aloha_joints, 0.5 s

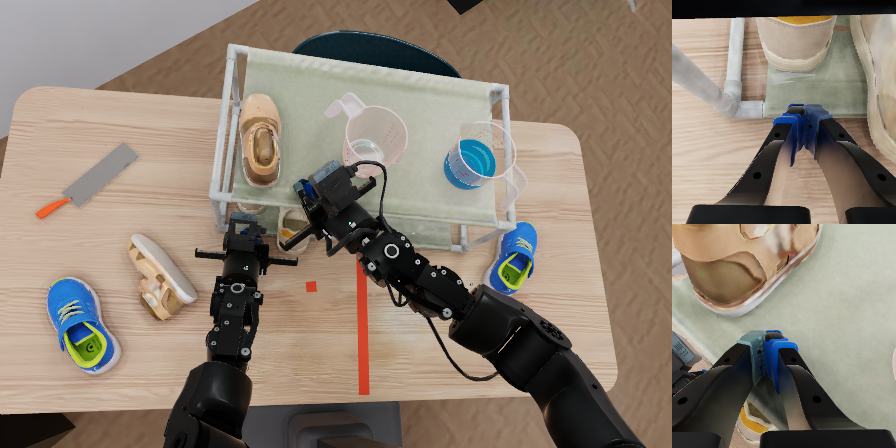R joints 49 3 -68 63 39 -18 -17, 394 134 204, 69 53 -50, 61 -79 0, 0. L joints -21 -27 36 51 -41 2 6, 363 211 41, 74 -5 -67, -8 -100 -2, 0. Camera 155 199 864, 27 -17 -95, -2 -99 17
[-0.362, -0.469, 0.621, 0.894, -0.710, 0.034, 0.099, 0.00, 0.851, 0.055, -1.183, 1.107, 0.683, -0.313, -0.293, 0.00]

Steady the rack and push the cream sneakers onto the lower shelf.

[-0.095, -0.448, 0.570, 1.111, -0.630, 0.163, -0.022, 0.00, 0.840, 0.060, -1.191, 1.104, 0.686, -0.319, -0.316, 0.00]
